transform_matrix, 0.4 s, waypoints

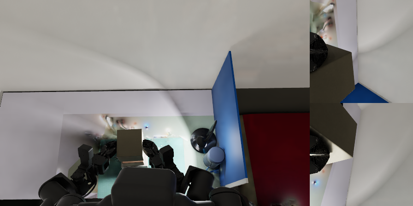R 304 19 273, 73 51 -45, 46 -86 -22, 0. L 298 156 275, 73 -42 -54, -32 -91 27, 0. Camera 28 -30 1456, 37 0 -93, -1 -100 -1
right matrix: 0.503 0.461 0.731 0.304 0.049 -0.860 0.508 0.019 0.863 -0.219 -0.455 0.273; gripper: 0.000
left matrix: 0.605 -0.324 0.727 0.298 0.020 -0.907 -0.421 0.156 0.796 0.270 -0.542 0.275; gripper: 0.000

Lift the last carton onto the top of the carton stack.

right matrix: 0.484 0.482 0.730 0.301 0.036 -0.845 0.534 0.024 0.874 -0.232 -0.426 0.275
left matrix: 0.583 -0.333 0.741 0.293 0.023 -0.905 -0.425 0.147 0.812 0.264 -0.520 0.276
